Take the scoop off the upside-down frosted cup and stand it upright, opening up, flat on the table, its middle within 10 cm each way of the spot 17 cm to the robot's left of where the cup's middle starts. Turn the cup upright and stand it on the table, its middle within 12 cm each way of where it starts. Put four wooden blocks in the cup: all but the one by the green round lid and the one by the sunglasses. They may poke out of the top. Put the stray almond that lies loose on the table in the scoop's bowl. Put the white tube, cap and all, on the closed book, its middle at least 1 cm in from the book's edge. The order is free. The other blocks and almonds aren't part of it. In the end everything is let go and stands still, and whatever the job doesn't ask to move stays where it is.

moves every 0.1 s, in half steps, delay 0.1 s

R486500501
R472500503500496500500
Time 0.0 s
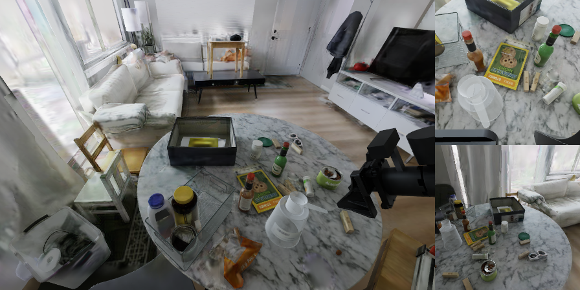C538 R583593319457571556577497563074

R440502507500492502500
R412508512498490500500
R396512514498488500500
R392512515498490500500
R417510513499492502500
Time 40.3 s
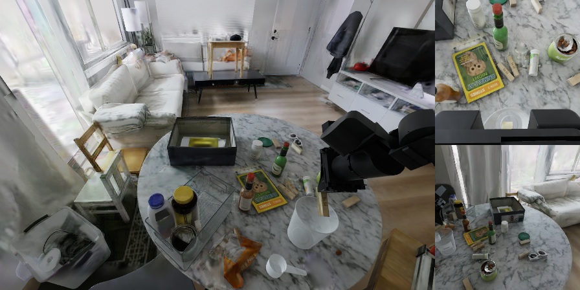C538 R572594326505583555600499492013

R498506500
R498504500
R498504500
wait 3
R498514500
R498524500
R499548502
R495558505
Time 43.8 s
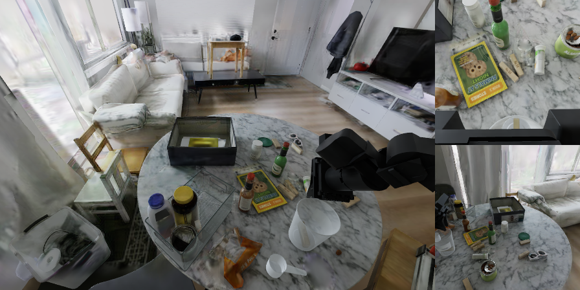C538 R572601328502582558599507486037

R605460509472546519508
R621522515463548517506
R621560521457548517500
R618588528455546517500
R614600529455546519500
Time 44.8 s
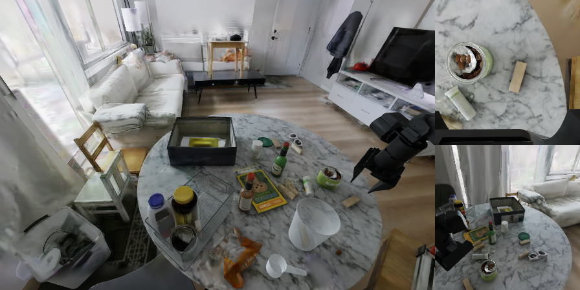C538 R625616346510598516562506422050

R583580551472538521500
R555556540480528517500
R535542524481520515500
R510524506484510510500
R493514498488504509500
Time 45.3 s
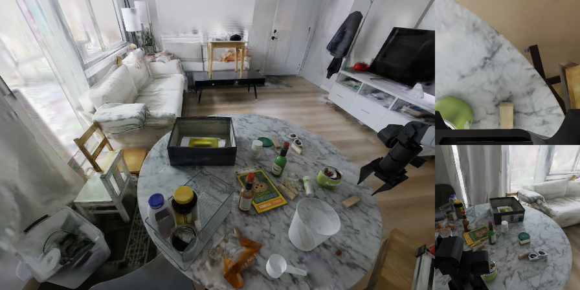C538 R644630356502600501541500409050

R487510491491502506500
R487508491491502504500
R488510493491500504500
R490510492491500504500
R490510494493500504500
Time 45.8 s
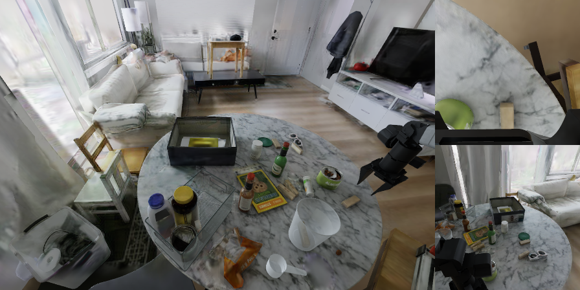C538 R643630355500600498540498409050

R493508496
R495504497
hold
hold
hold
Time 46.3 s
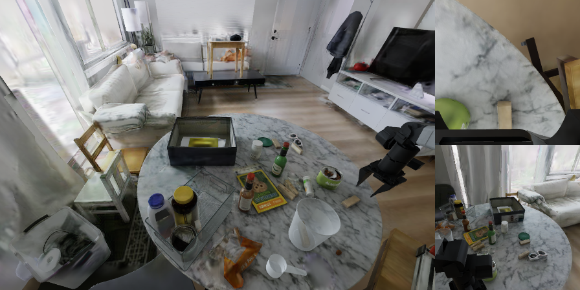C538 R642631354499600496540496408050

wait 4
R500512502
R499522502
R499546504
R496566501
R498578499
R499578502
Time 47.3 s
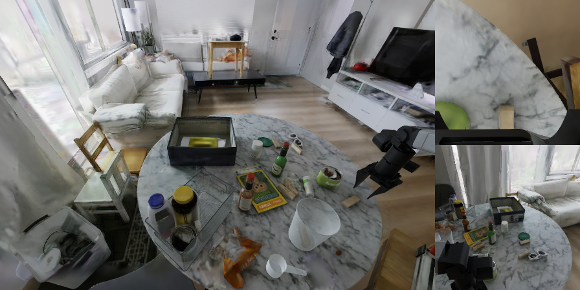C538 R642636354499600496540496409050

R500558506
R500542508506500499500
R500524508506498499500
R501514504
R500510502
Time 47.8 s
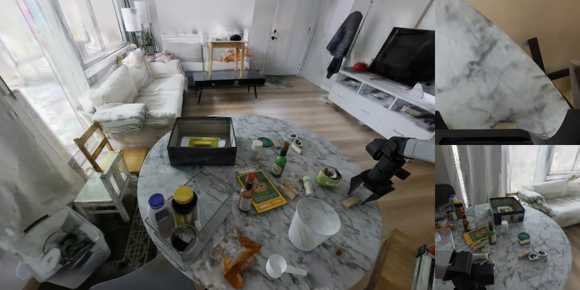C538 R641645355499600496541497409050

R501510498
R501510496
R500510494
R500510494
R500506494
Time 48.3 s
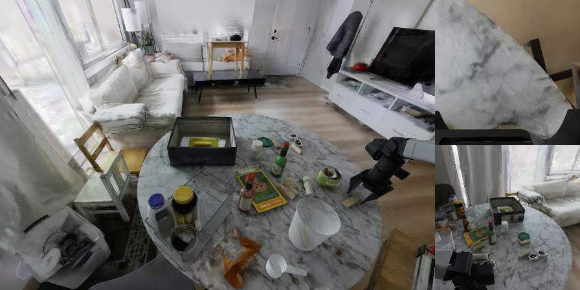C538 R641646355499600497541497409050

hold
hold
R502500500500500500463
R501500498500500500463
R501500498500500500476
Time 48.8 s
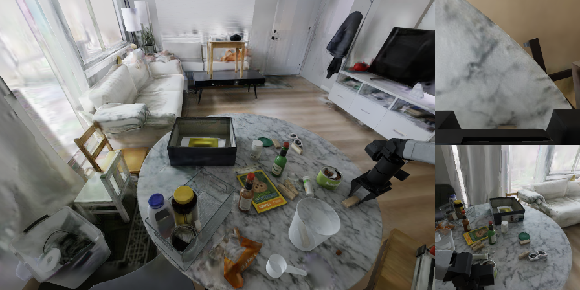C538 R641646355499600497541497409029

R501500498500500500491
R501500498500500500492
R501500498500500500492
R501490498
R501480498
R499456496
R497430495501498498490
R479396491509488496490
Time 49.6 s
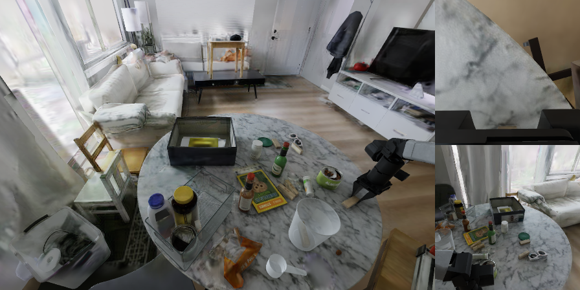C538 R641646354499600494541495409022

R463366491521480493490
R435340479532466488490
R419330471539456484490
R410332461543450481490
R409346451540448480490
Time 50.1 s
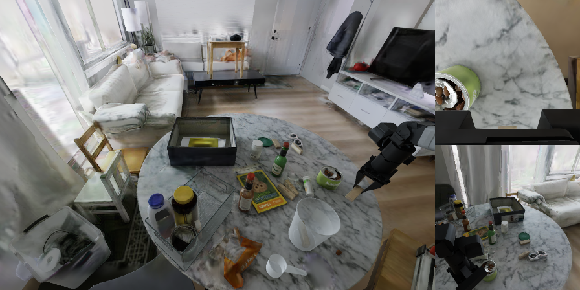C538 R629623351503599511558507419022

R412360446538448478490
R416368445537450476490
R408388445535450475490
R400400447535450475490
R388436439530450472490
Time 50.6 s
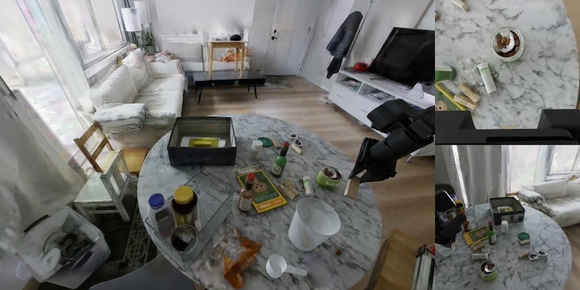C538 R605599341506593536585514450022

R383464436526452471490
R390484439522456472490
R397492450522462474490
R425496471517474479490
R446494489516484484490
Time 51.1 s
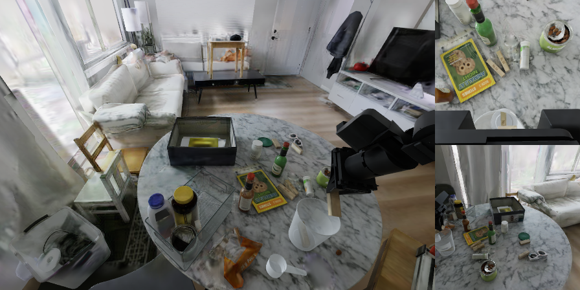C538 R578597325504587549599503487022

R474486504512494491490
R495478514512500497490
R503476514508504500490
R505478511506504500490
R503480512506504500490
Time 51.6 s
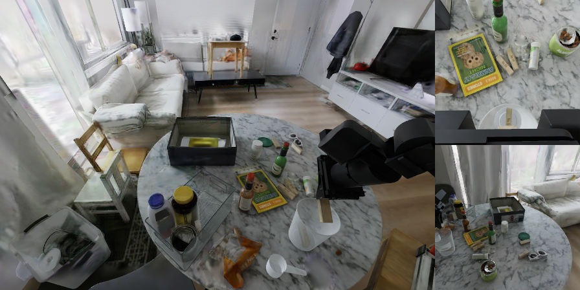C538 R572598323506585553600497494022

R502480510504502501490
R502486508
R503494503
R504502501
R504502501
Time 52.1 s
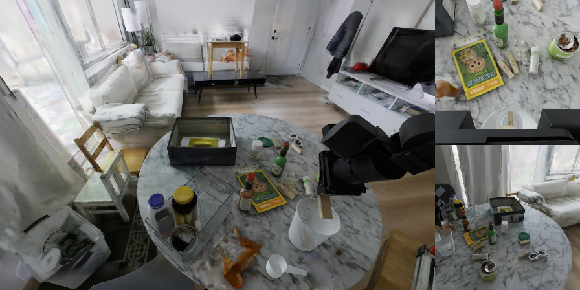C538 R572595324505583555600499493022

hold
hold
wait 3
R498510500
R498520500
R500546500
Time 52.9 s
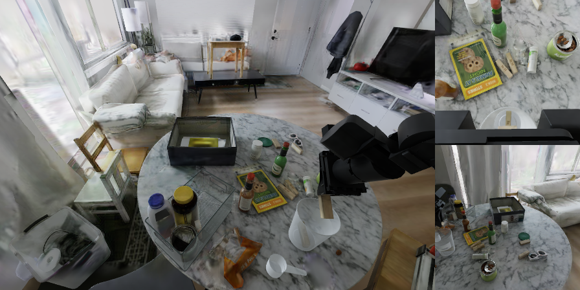C538 R572596324506584554600497493022

R500570500
R500586502
R494584508506502509490
R488574511512502514490
R483566515512502516490
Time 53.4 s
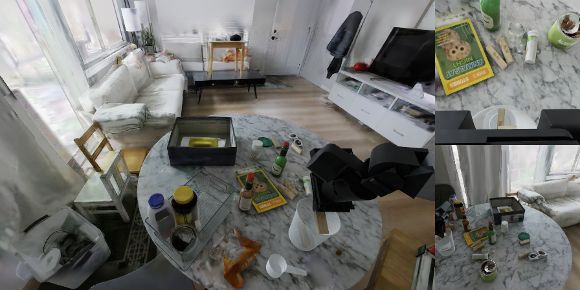C538 R575614323512586550599490493022

R481550515512502516490
R479536516512500516490
R481522513512500516490
R486514510509500512490
R489504507509500510514
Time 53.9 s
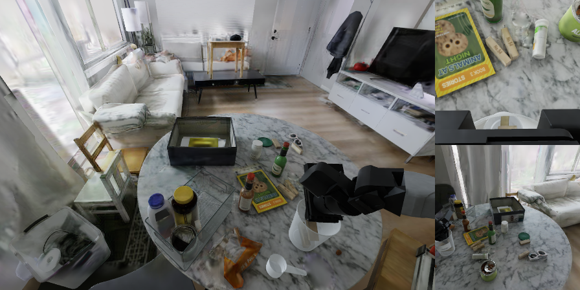C538 R574626324509585552600494493022

R491496506506500509510
R495496503506500507507
R498496500503500505495
hold
R501496498
